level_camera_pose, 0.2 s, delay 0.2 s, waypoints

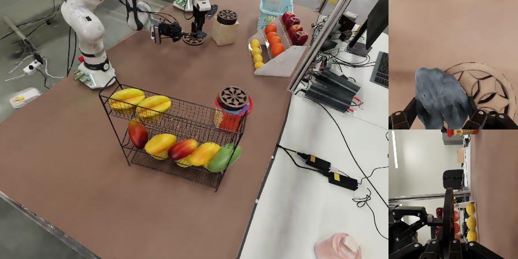R -10 729 1236, 91 0 -41, 0 100 0, 10. L 68 720 1246, 1 100 0, -42 0 -91, 75. Camera 871, 5 81 58, 100 -6 0
R498682559591500459500600500010 L517680562501600500458500409075

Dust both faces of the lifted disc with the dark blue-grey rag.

R498682559591500459500600499000 L508682540499600500458500409035
